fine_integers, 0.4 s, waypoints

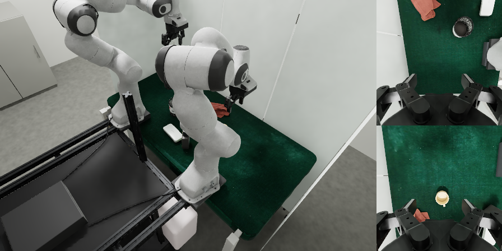R 325 -190 228, 1 -8 -100, -100 1 -1, 85. L 333 297 358, 3 1 -100, -100 3 -3, 85. Camera -456 -681 1079, 45 49 -75, 74 -68 0
32463,-19019,22769,21718,-22027,1025,8492,33290,29730,35795,-21669,22437,-217,8500

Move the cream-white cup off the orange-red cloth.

31404,-13632,8902,21009,-21981,1431,8491,33289,29730,35795,-21669,22437,-217,8500
